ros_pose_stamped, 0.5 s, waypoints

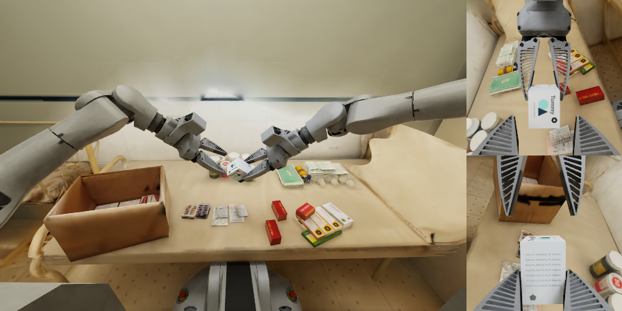R 315 -27 257, 27 70 -66, 92 1 38, 58. L 294 58 303, 27 -71 -65, -93 0 -37, 78. Base. Camera -243 23 604, 89 0 -45, 0 -100 0
right_pose: {position: {x: 0.3148, y: -0.0274, z: 0.2566}, orientation: {x: -0.588, y: -0.697, z: -0.387, w: 0.134}}
right_gripper: {position: 0.0578}
left_pose: {position: {x: 0.2935, y: 0.0576, z: 0.3027}, orientation: {x: 0.590, y: -0.692, z: 0.392, w: 0.142}}
left_gripper: {position: 0.0778}
base: {forward: 0.0000, left: 0.0000, turn_left: 0.000}

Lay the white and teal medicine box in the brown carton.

right_pose: {position: {x: 0.3124, y: -0.0231, z: 0.2557}, orientation: {x: -0.591, y: -0.692, z: -0.390, w: 0.142}}
right_gripper: {position: 0.0538}
left_pose: {position: {x: 0.2935, y: 0.0576, z: 0.3027}, orientation: {x: 0.590, y: -0.692, z: 0.391, w: 0.142}}
left_gripper: {position: 0.0772}
base: {forward: -0.0001, left: -0.0001, turn_left: 0.000}
